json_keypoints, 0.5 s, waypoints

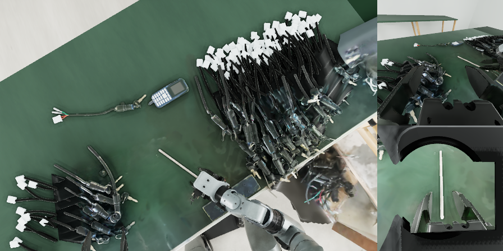R 271 10 23, 62 42 -66, 56 -83 0, 42. L 220 284 157, 89 -37 -28, -37 -93 5, 82. Camera 291 32 992, 14 -6 -99, -37 -93 0
{"right": {"points": [195.6, -40.1, 101.8, 253.3, 35.7, 22.7, 287.9, -15.4, 22.9]}, "left": {"points": [113.0, 327.9, 191.0, 200.9, 236.7, 160.1, 238.1, 331.3, 154.6]}}

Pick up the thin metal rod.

{"right": {"points": [195.5, -40.8, 92.7, 252.8, 35.1, 13.4, 286.7, -15.1, 13.0]}, "left": {"points": [113.0, 327.9, 191.0, 200.9, 236.7, 160.1, 238.1, 331.4, 154.6]}}
